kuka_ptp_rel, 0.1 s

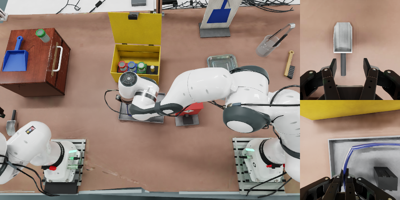R joints 60 49 10 -85 -10 144 82, 285 180 42, 4 17 -98, -17 -97 -18, 7. L joints 50 4 8 -146 14 142 -137, 205 892 102, -21 -1 -98, -4 100 0, 55. Camera -39 5 1038, 32 4 -95, -1 -100 -5

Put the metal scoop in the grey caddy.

R: GRIP(0.1)
L: PTP_REL {A1 -0.13, A2 0.12, A3 -0.12, A4 -0.01, A5 -0.04, A6 0.11, A7 -0.25}
L: GRIP(55.1)
